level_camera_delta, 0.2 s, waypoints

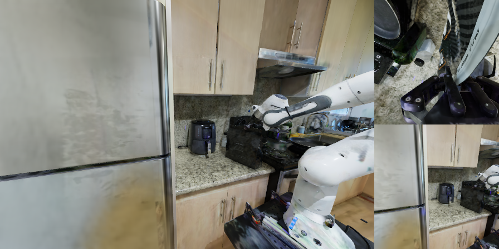R 481 235 871, -20 75 63, -74 31 -60, 15. Camera 534, 0 22 98, 100 0 0

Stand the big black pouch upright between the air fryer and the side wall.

R495460502504499502486
